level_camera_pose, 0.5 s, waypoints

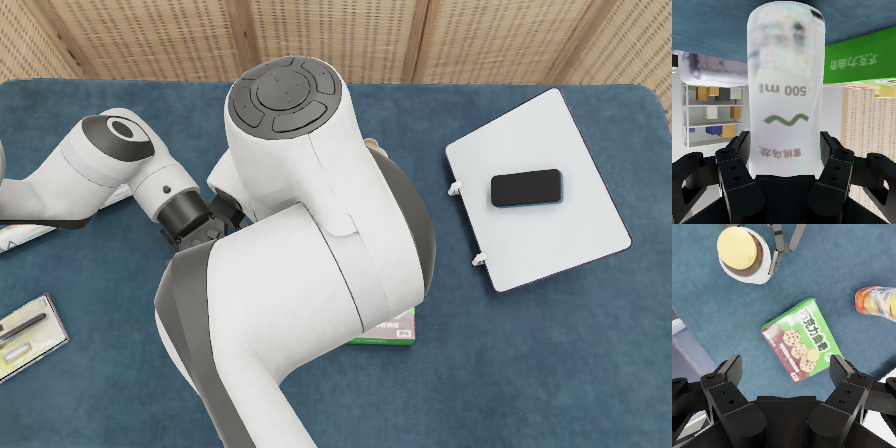R -22 572 193, 2 100 2, 52 -3 85, 78. L -145 741 211, 64 18 -75, 76 2 65, 60. Camera 863, 1 92 38, 100 -1 0
R495643298502600502552497585078 L464685303564518425576502565060

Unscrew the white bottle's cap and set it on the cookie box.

R465648303500600500573500568082 L463688303563518424577500564021
